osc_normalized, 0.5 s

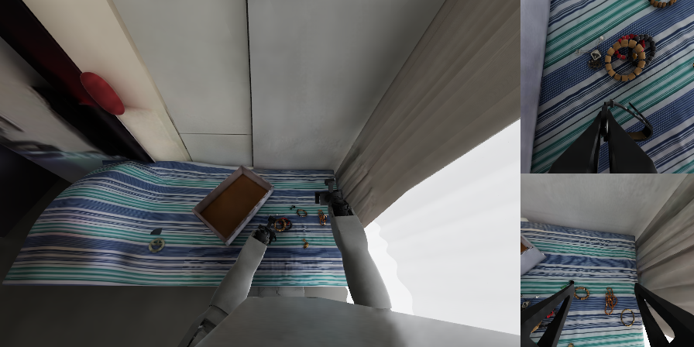R 582 -308 286, 75 -11 -65, 0 -99 17, 89. L 425 10 70, 36 -23 -91, -52 -85 0, 8. Base. Camera 159 58 1041, 59 0 -81, 0 -100 0

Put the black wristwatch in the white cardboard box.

[-0.109, -0.152, -0.221, 0.049, 0.144, -0.077, -0.98, 0.094, 0.249, 0.299, 0.017, -0.011, 0.004, 0.94, 0.000, 0.000, 0.000]
